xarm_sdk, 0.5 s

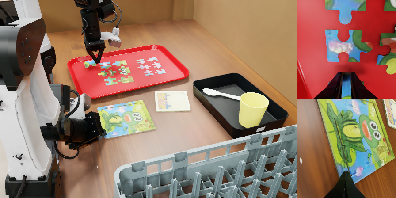R 155 0 18, 64 45 -62, 76 -31 57, 0. L 201 398 38, 6 4 -100, -1 -100 -4, 12. Camera 101 -631 570, 23 78 -58, 96 -28 0
right.set_servo_cartesian([155.2, -0.2, 17.6, 137.3, -32.8, 94.7])
right.set_gripper_position(0)
left.set_servo_cartesian([201.2, 398.2, 37.7, -177.9, -3.6, -0.6])
left.set_gripper_position(108)

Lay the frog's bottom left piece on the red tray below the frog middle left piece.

right.set_servo_cartesian([151.5, -3.3, 12.1, 139.0, -31.9, 94.8])
left.set_servo_cartesian([199.4, 402.7, 24.1, -179.3, -0.8, -0.5])
left.set_gripper_position(67)
